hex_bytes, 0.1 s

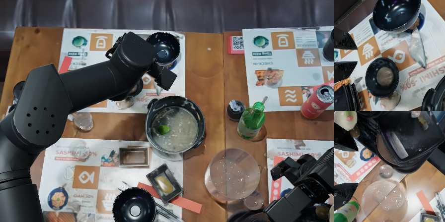R 272 832 118, 1 100 0, -66 0 75, 59. L -125 955 495, -21 90 38, -51 23 -83, 24. Camera 1057, 0 94 34, 100 0 0

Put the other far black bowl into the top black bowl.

80080080080080080070E86C71B7FD8A07A88F6CAC
